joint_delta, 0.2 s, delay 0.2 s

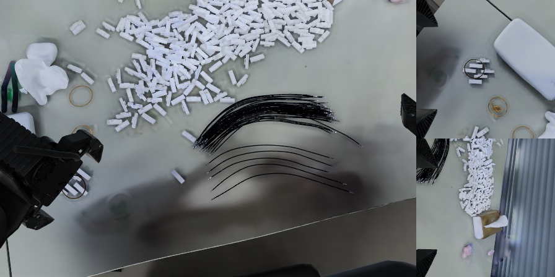R joints 25 -12 -32 -155 -3 71 41, 375 -338 213, 79 19 -58, 25 -97 2, 108. L joints -61 68 -86 -134 157 -23 78, 315 221 109, 0 0 -100, 72 -69 0, 108. Camera 151 29 842, 28 -4 -96, -15 -99 0

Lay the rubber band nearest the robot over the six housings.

L497500502500500500501500
